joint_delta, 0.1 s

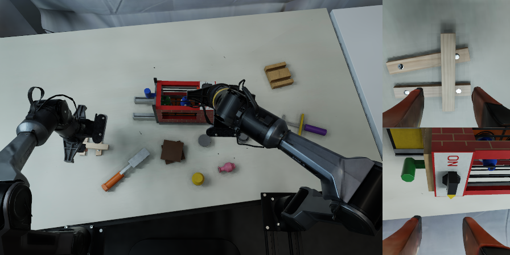R joints 41 85 -63 -29 50 -114, 319 -127 211, 57 -3 -82, 16 99 7, 34. L joints 1 99 -53 -2 51 98, 281 263 69, -1 0 -100, -97 23 0, 44. Camera 6 -2 869, 32 -7 -94, -14 -99 2

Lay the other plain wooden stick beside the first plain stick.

L499526522498454501499
